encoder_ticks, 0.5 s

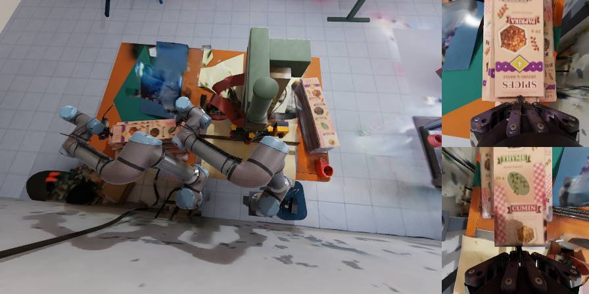R joints -32 -115 -81 -73 90 140, 458 249 179, 0 0 -100, 99 15 0, 1. L joints -21 -117 -77 -76 90 -30, 368 819 184, 0 0 -100, -99 -16 -1, 0. Camera 46 -2 1182, 28 6 -96, 9 -100 -3
1685,738,1127,1212,3076,3642,1,1806,716,1169,1184,3070,1712,0

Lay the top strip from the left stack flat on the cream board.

1686,746,1146,1185,3076,3643,0,1803,729,1179,1160,3070,1710,0
